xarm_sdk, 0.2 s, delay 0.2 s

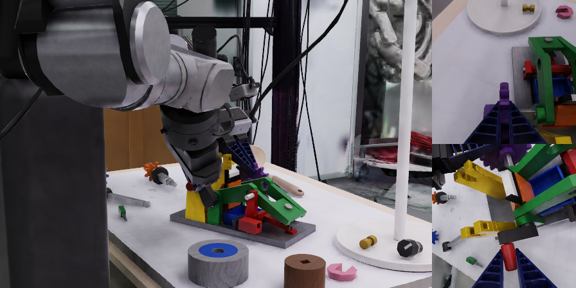R 207 31 92, 39 60 -70, 18 -80 -58, 17. L 358 81 90, 33 -70 -64, -90 -43 0, 11. Camera -261 -909 385, 47 86 -21, 88 -48 0
right.set_servo_cartesian([206.6, 31.2, 91.5, -140.5, -24.4, -6.3])
right.set_gripper_position(141)
left.set_servo_cartesian([358.1, 81.3, 89.7, 179.7, -50.2, -64.4])
left.set_gripper_position(90)

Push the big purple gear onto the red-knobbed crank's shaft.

right.set_servo_cartesian([207.3, 28.7, 92.8, -140.7, -24.2, -6.1])
right.set_gripper_position(0)
left.set_servo_cartesian([370.3, 83.9, 93.4, 181.9, -43.6, -65.4])
left.set_gripper_position(0)
